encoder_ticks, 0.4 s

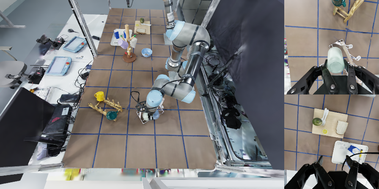R joints 60 -68 66 -88 -90 140, 633 -583 305, -1 1 -100, -17 99 1, 83. L joints -25 -107 -86 -80 87 63, 377 844 214, 0 -9 -100, 7 -99 9, 60. Camera 447 1137 1015, -2 -49 -87, -100 -1 3
2732,1279,2794,1050,1026,3642,83,1766,825,1067,1133,3034,2761,60

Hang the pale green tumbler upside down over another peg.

2732,1279,2794,1050,1026,3642,84,1747,877,1132,1019,3032,2742,20
